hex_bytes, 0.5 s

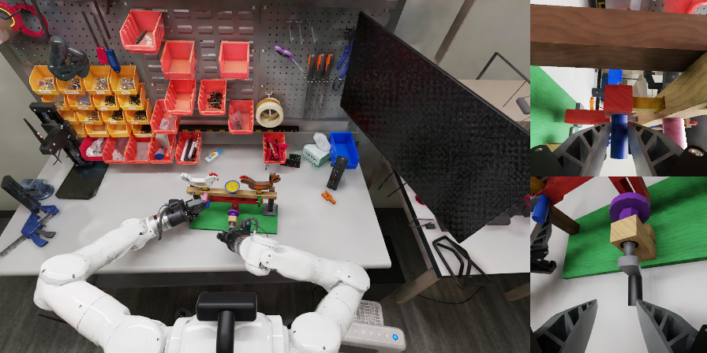R -110 967 465, -43 72 55, 86 52 -1, 35. L -203 931 595, 88 -5 47, -6 -100 1, 14. Camera 1046, 3 78 62, 100 -3 0

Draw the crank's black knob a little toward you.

8158B68397A97C98398C68007FF7F9800800800FFF
